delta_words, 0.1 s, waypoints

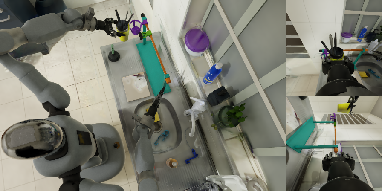R 115 1132 377, 45 -1 89, -1 -100 -1, 44. L -119 1024 714, 83 53 18, 24 -5 -97, 76. Camera 1444, 0 96 29, 100 0 0

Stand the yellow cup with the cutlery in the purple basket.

R right 0 tipaway 0 open 1 L right 19 up 20 away 28 tipaway 4 ccw 3 tipright 1 close 41
